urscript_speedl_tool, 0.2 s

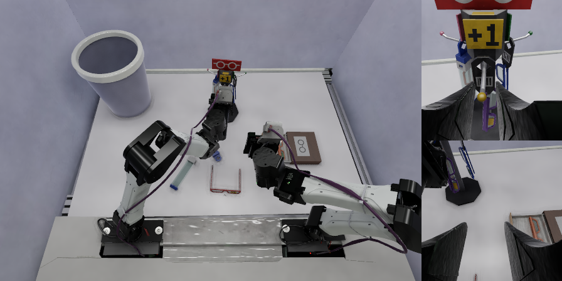R 157 657 388, 2 14 99, 100 3 -2, 49. L 49 666 576, 13 -14 98, 99 -2 -13, 25. Camera 851, 0 87 49, 100 0 0

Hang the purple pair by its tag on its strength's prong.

speedl(in_tool([0.000, 0.000, 0.000, 0.00, 0.00, 0.00]), a=5) # right
rq_move(107) # right
speedl(in_tool([-0.003, 0.001, 0.000, 0.00, 0.00, 0.00]), a=5) # left
rq_move(255) # left
